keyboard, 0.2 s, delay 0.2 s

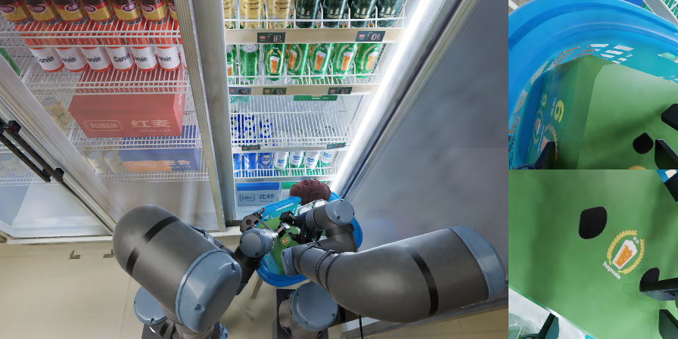R 163 1068 426, -34 92 20, -85 -39 35, 88. L 99 1065 381, 27 90 35, 71 -43 55, 88. Camera 984, 2 84 54, 100 -2 0

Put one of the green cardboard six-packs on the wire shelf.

L> a2 r1 s1 x1
